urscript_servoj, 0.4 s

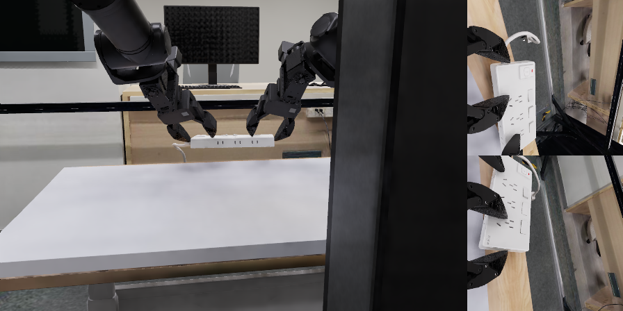R joints -34 -12 57 -58 -68 10 -30, 577 -46 59, 69 14 -71, -3 -98 -22, 57. L joints -31 16 -36 -49 37 19 -13, 596 116 57, 64 -44 -63, -39 -89 23, 58. Camera -459 200 242, 96 -15 -22, -16 -99 0
servoj([-0.5855, -0.2018, 0.9867, -1.0048, -1.1936, 0.1723, -0.5191]) # right
rq_move(98) # right
servoj([-0.5451, 0.2879, -0.6276, -0.8567, 0.6388, 0.3266, -0.2187]) # left
rq_move(96) # left

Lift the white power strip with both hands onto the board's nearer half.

servoj([-0.5843, -0.1955, 0.9904, -1.0133, -1.1945, 0.1734, -0.5090]) # right
rq_move(103) # right
servoj([-0.5453, 0.2846, -0.6294, -0.8653, 0.6395, 0.3262, -0.2224]) # left
rq_move(103) # left
